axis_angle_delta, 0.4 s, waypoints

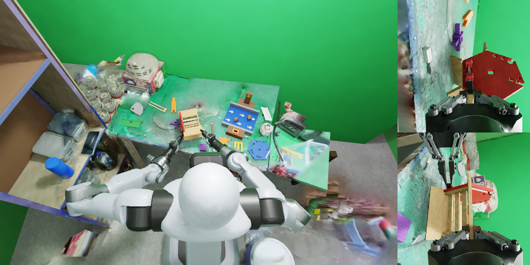R 493 -6 126, 77 60 -22, 24 5 97, 6. L 487 106 70, 85 -51 -17, 23 6 97, 11. Camera -128 30 1247, 48 -2 -88, -2 -100 1

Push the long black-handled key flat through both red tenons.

right position: 0.1 -0.1 0.0; rotation: -0.19 -0.14 -0.97 0.2; gripper: 0.0
left position: 0.6 0.1 -0.2; rotation: -0.13 0.96 0.25 0.1; gripper: 0.0
